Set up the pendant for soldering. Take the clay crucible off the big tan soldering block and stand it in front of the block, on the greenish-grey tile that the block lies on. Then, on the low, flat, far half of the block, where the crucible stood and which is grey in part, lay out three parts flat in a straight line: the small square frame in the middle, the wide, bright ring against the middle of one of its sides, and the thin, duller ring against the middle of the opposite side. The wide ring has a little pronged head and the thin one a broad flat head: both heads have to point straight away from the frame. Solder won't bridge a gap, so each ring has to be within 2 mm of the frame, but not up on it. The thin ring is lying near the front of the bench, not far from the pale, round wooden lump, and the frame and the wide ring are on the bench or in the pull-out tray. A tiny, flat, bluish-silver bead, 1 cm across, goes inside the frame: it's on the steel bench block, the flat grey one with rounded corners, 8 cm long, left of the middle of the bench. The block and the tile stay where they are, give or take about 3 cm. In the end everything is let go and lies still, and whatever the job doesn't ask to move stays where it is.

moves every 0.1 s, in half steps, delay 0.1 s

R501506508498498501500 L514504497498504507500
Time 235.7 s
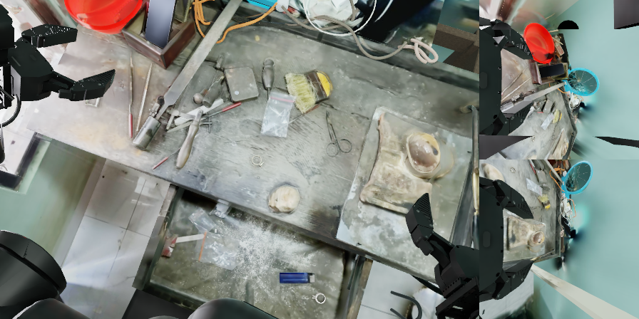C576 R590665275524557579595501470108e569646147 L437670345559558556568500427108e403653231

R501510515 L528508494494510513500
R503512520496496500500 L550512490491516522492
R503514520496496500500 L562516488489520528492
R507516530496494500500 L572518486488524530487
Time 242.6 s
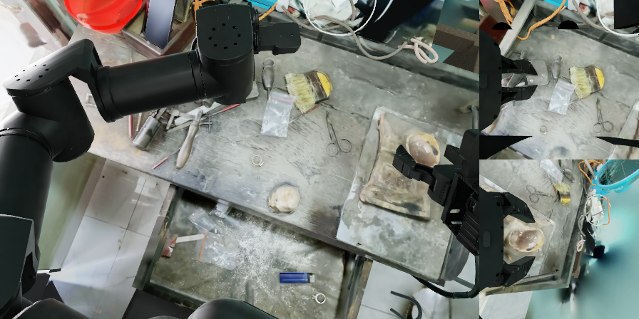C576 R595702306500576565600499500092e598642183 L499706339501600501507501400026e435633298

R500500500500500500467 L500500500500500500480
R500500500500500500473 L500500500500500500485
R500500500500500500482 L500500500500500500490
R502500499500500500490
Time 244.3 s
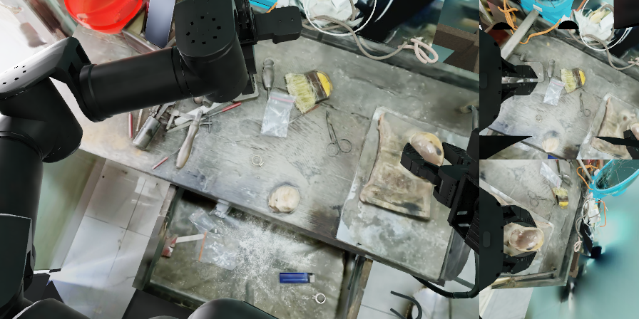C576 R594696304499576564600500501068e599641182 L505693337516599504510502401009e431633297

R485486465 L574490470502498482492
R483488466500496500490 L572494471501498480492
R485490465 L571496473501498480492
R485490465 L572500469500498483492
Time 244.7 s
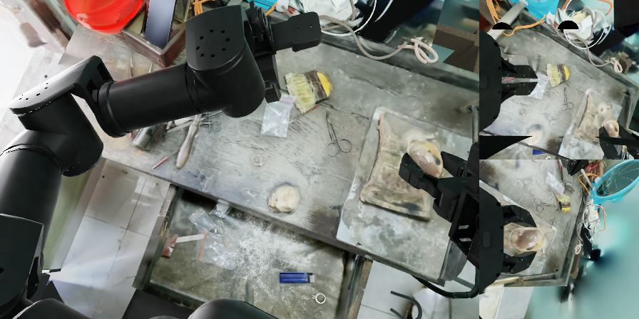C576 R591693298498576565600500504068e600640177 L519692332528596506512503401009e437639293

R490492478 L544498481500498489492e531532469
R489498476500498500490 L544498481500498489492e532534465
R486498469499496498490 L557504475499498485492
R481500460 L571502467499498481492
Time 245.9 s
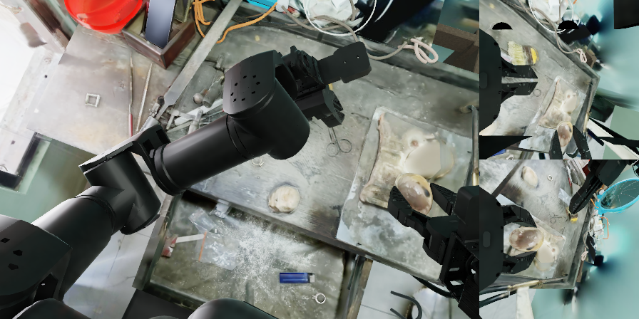C576 R584692281496576564600499508068e600635161 L552691320551585510517502401009e457654274

R488502473 L542502480
R489506476 L541500485
R488506473500498500490 L555502482
R482512462 L572498471
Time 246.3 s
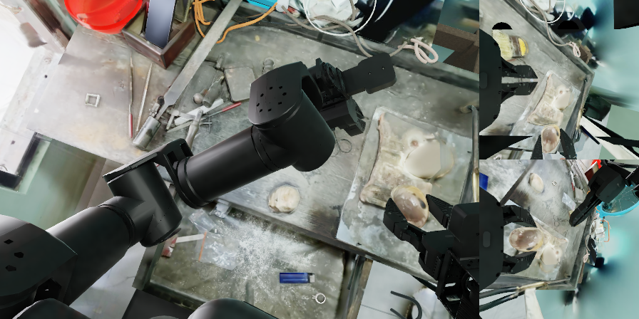C576 R581693276495576565600499509068e599632155 L562692316553584510517501401009e465653270

R489508476 L539496485
R487510477500496500490 L539492490
R486510473 L557498481
R482518462 L567494479
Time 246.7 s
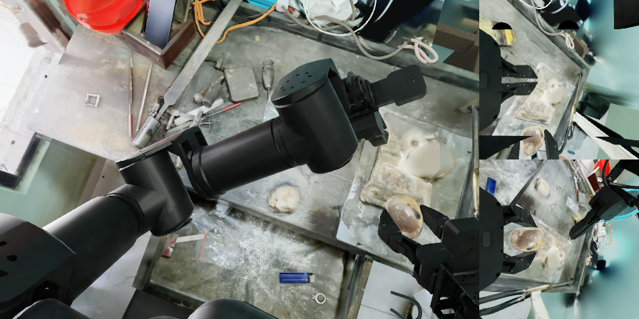C576 R579694271494576565599499511068e598629150 L573692310553584509517500401009e470649274

R486512475 L538492494
R493516486 L538500494
R495522493 L553508482
R493530488 L555508488
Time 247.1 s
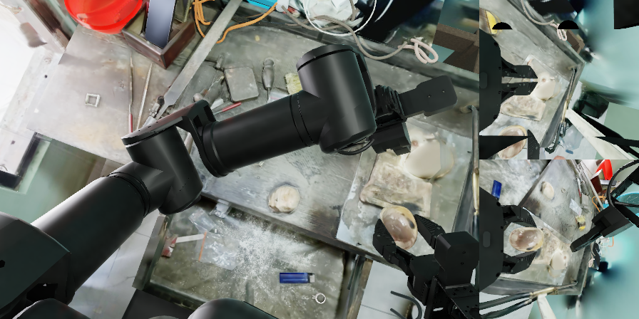C576 R577697267494576565599499511068e597627146 L584692306554584509517500401009e474641282

R491524488 L539506496
R493520492 L522518501
R493520494 L515524499
R496518495 L510526498
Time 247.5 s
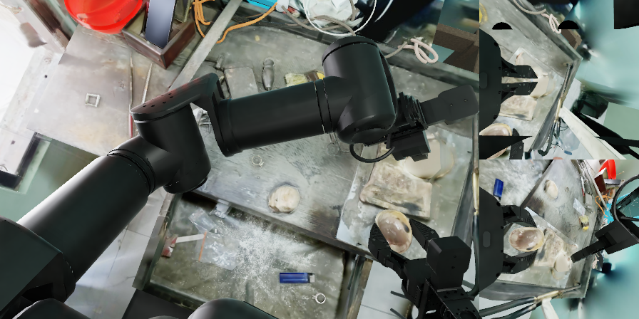C576 R576702265494576565599499512068e596627145 L591695304553584509517500401009e478633287

R496514495 L510520498
R497512497 L508516499
R495510498 L506512500
R495508498 L504510500
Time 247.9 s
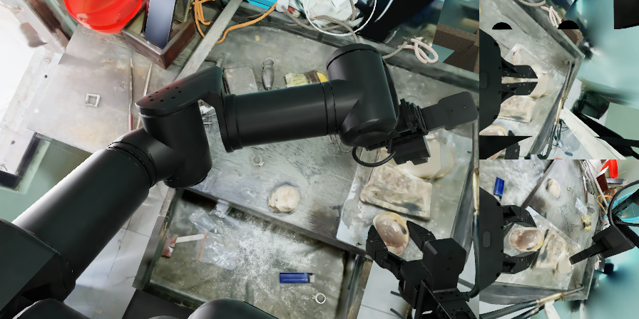C576 R576705264493576564599499512068e596627145 L593699303553584509517500401009e479630288

R497506499 L504510500
R498506501 L506510498
R497506499 L506508500
R496504500 L503506501
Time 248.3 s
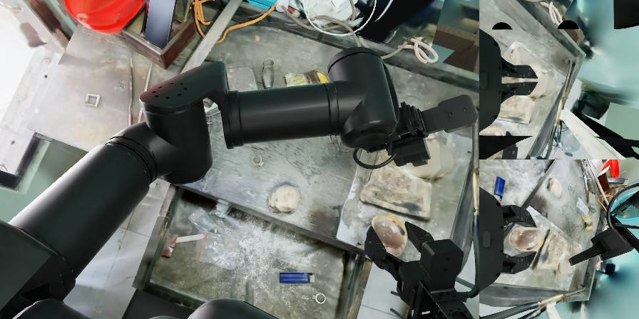C576 R576706264493576564599499512068e595627145 L594701303553584509517500401009e480629289

hold
hold
hold
hold
R500502500498498501514 L502498499500500500514
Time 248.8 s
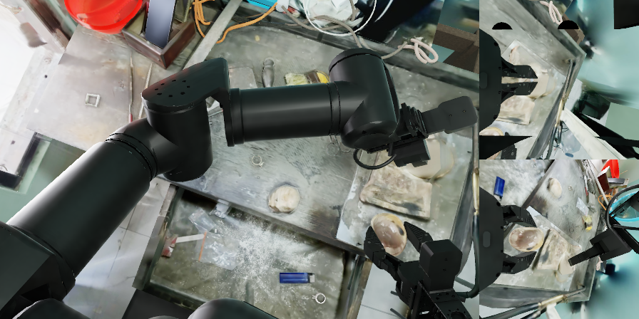C576 R576706264493576564599499511068e595628145 L594701303553584510517501401009e480628290

R500502500498498501514 L502498499500500500511
R502500499500500500512 L501500502500500500508
R500498500500500500505
hold
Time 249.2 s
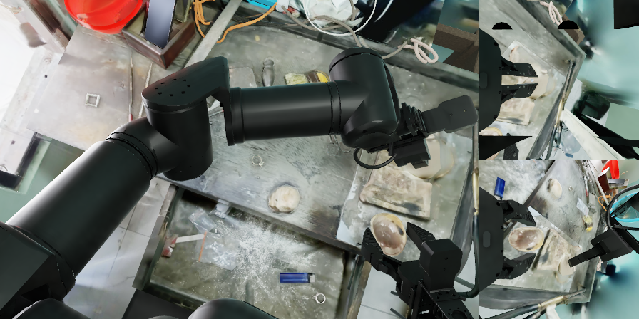C576 R575707264492576564599500512080e595628145 L594701303553584510517501401017e480627290

hold
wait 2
R503484501499496496500 L501476497502496499500
R503470501496490495500 L499452498502492499500
R501466504495484493494 L481440501501486497500
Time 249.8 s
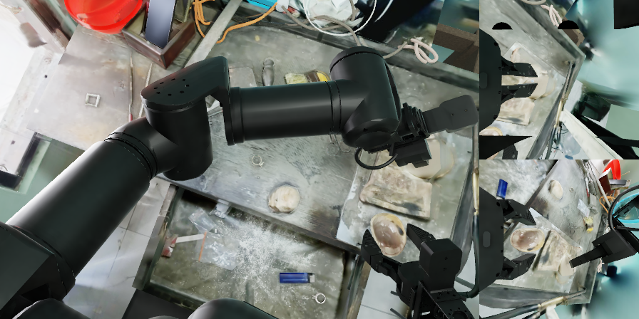C576 R575705263492578562599499514081e597627145 L594699303552584512519502402017e479628290

R501470502495482491494 L459444509501482497500
R500474500493482492495 L452452507499482496500e450522514
R497478499493480492495 L447468507500484496505e443522513
R497478499494480489500 L435486514503486497505
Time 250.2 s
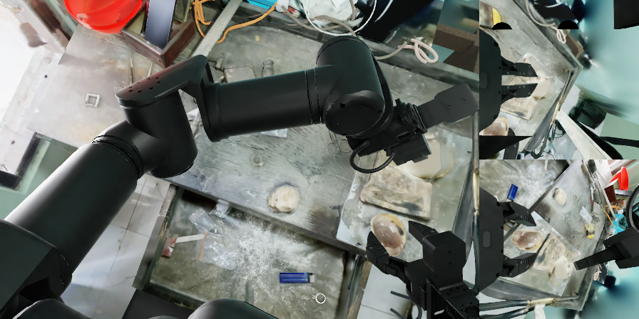C576 R575700263488581557596495526075e603623150 L586688305552583519531502405018e472631292

R493482494492480490500 L427498510499486498500
R492488496494486496500 L455498504499492498500
R493490494496486495495 L455498506501492497500
R488490485493482492495 L441498509502488499500
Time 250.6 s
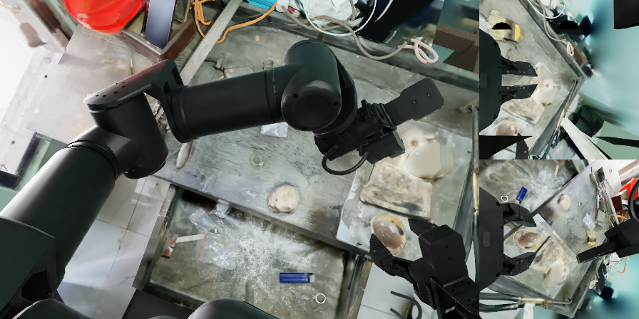C576 R574697262486584552592492538072e608619154 L574687307551583524539503408021e460637293

R486488484490480491500 L426502513500484500500
R489490493496488495500 L455500504499492498500
R488492492496488495500 L453500507501492497500
R482496481493482492500 L440498512501488497500
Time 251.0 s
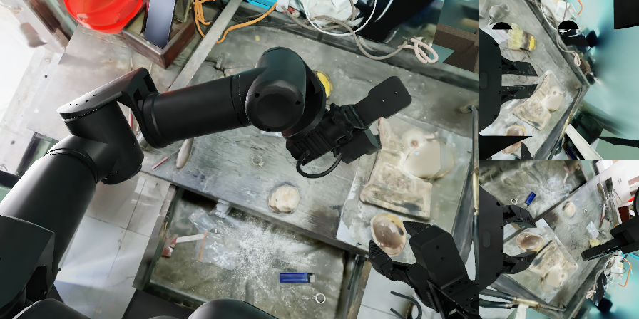C576 R572695259485587546587490548068e611616158 L563687310549582529546503411021e450641291

R480492480492478490500 L426502513501484497500
R488494490494486496500 L453500507501490497500
R487496488494486496493 L453500505500492500505
R483498478493484492493 L440496510500488500505
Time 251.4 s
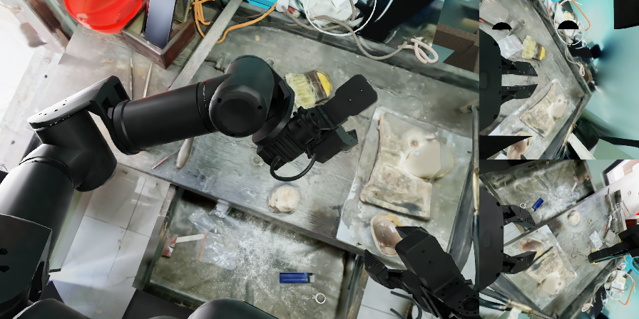C576 R569694256484590540580489558068e613615162 L552687312548581534553504416022e439644289

R476496475492480490494 L425500515502484499500
R482496487496486495500 L453500507501490497500
R481496488496486495495e510494522 L453500505501492497500
R482500479493482494500 L440498510501488497500
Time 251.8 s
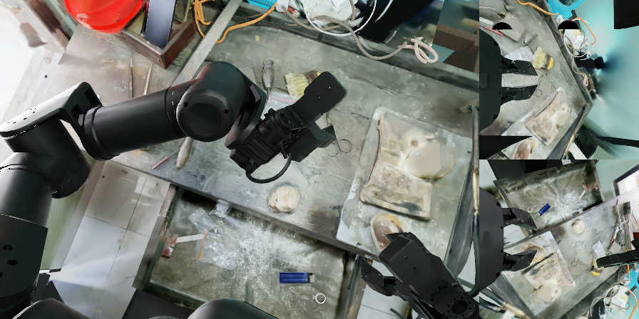C576 R565694252485593534573488567061e614615166 L540687314545581538560504420026e428644287

R476498477491480493500 L425502515502486499500
R486500484493488494500 L453500505500490500500
R479498489496486495500 L453500505500490500500
R480500480493482494500e508496533 L440498510501488497500
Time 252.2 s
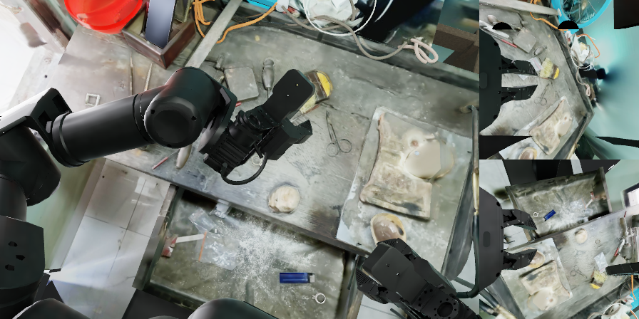C576 R562694248486595527565488575058e615616171 L529687317542580543567504426026e418643283

R474498476491478493500e510498543 L423502516502486499500e432490466
R487498488495486493500 L452500507502492499500e461498474
R484498491496486495492 L453500505499490498505
R482500481493482494492 L439500508501488497505
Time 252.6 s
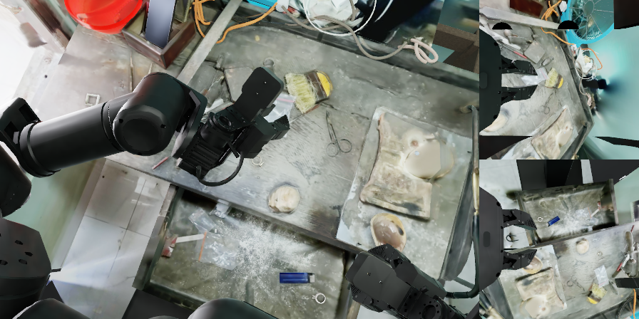C576 R559694244488597521555489583057e616616177 L517687319540579547573504431026e407641279

R475498477493480492494 L424502513502486499500
R482498485496486495500 L451502505500490500500
R486498490495486493500 L452500507500490500500
R485500482493484492500 L440498510502488499500
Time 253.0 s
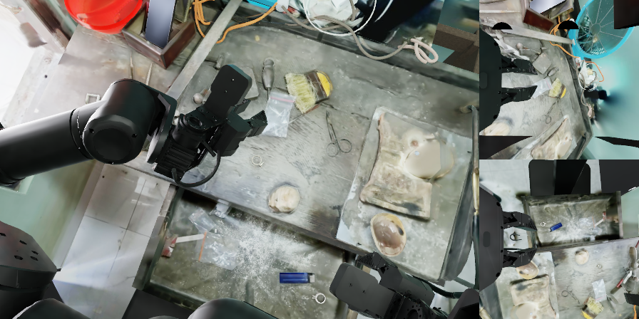C576 R555694239489598515545491589050e617616186 L506687321536578550578504438030e397636275

R484498487492480490500 L426500513502486499500
R493498498497486493500 L452502503500492500500
R494500496497486493492 L451502505500492500500
R487504483493484492492e492478569 L440500510501488497500e456452478
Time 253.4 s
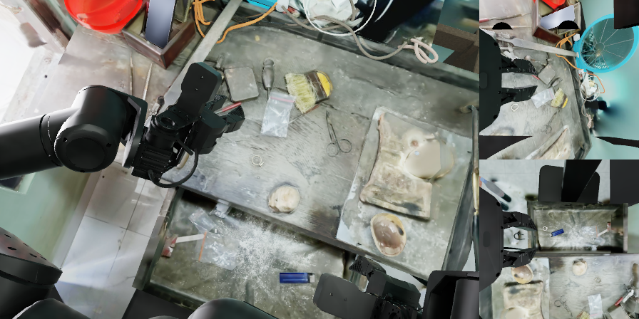C576 R552694236493599509534494594050e618611200 L494687324533578554583503444030e388628271

R483506483490480491494 L424502513503484501500e452436480
R492504495495488493500 L449504502501490502500
R489508489496490495493 L452502503500492500506
R484514480493488494494e482496549 L439502508501488497506
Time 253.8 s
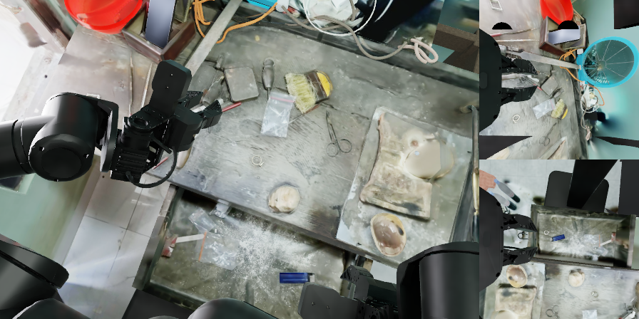C576 R549695233497600504524497597043e615609211 L482687326529577558588503452031e380617269

R479520473493484494495e475498558 L429504509500488500500
R489512487497490497500 L456508497499494503500e483476478
R495506491 L474504499
R494516496 L461500504500492500500
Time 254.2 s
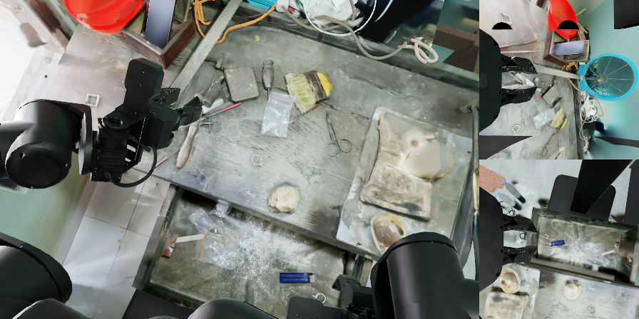C576 R547697230500600501517499599037e612609219 L472687328525576560591503458035e376606267

R490530491e491492521 L440500510501488497500
R489536483e490490525 L424500513501484497500
R501522491 L448500509500490500500
R497524491 L450498510502490499500
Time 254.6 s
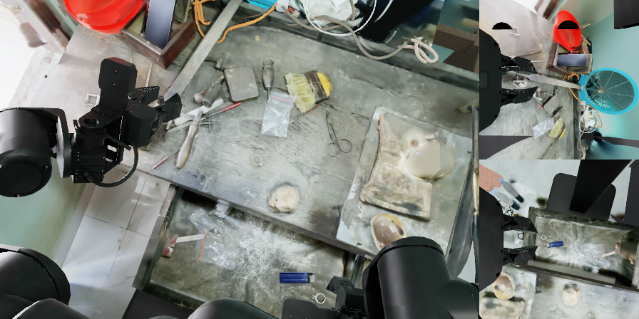C576 R545702228499600501517499599037e611608222 L461687330522576562594502465035e372611253

R491530493e487502522 L438498512502488499500
R489536483e486500525 L424502513500484500500
R499524492 L448500511501490502500
R500524496 L448500511503490501505
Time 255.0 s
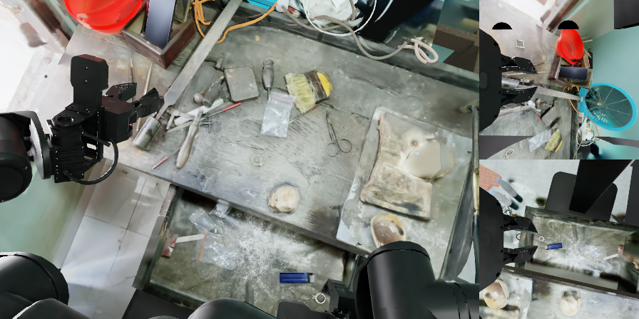C576 R543708226499600501517499599037e610608224 L450687332517575564596502473035e370611242

R497532499e489502517 L438500510502488499505
R497540493e487504518 L421502512502484499500
R503526497 L448500509500490500500e501506463
R503526497 L448502511500494500500e503502467
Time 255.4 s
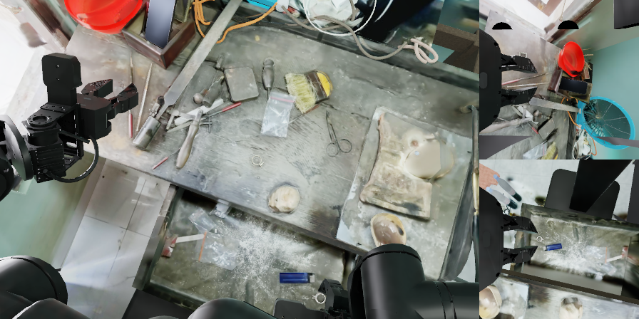C576 R543713226499600501517499599037e608609226 L438687334512574566598501480040e370611234

R499534496 L439500514502496499500
R498540490e487514511 L420502515501494502500
R498526490e490506512 L447502507
R500524496 L452516509
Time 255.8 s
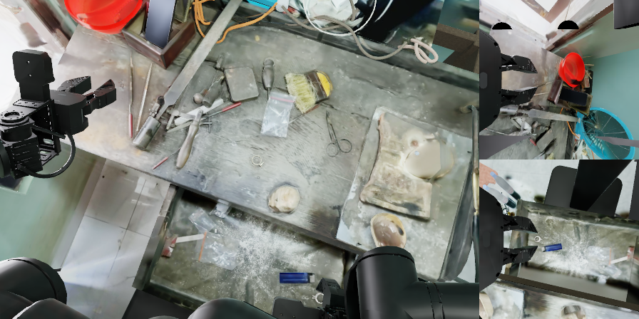C576 R543719226499600501517499599037e607610227 L427687336511574567599501483040e370610228

R500530500 L448532509
R498532494 L439538508
R498524490 L459528505
R498520494 L477530502
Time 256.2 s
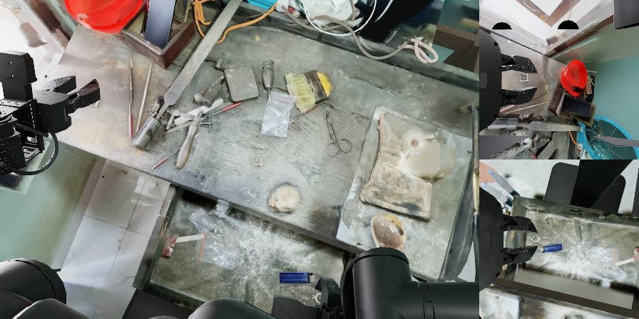C576 R543724226500600502517499599037e606612228 L418692338510574567599501483040e370610227

R498520494 L489534500
R498518494 L496534500e506520500
R498516494 L497526499e506518500
R498514494 L498520501
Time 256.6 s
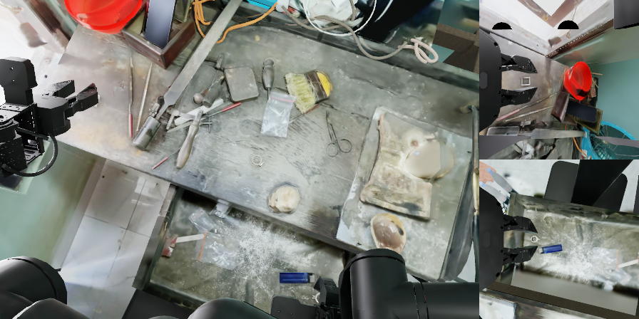C576 R543727226500600501517499599037e605614228 L415698339510574567599502484040e371612227

R498510494 L498516501
R498508494 L498514501
R497508497 L500512500
R498508494 L498512501
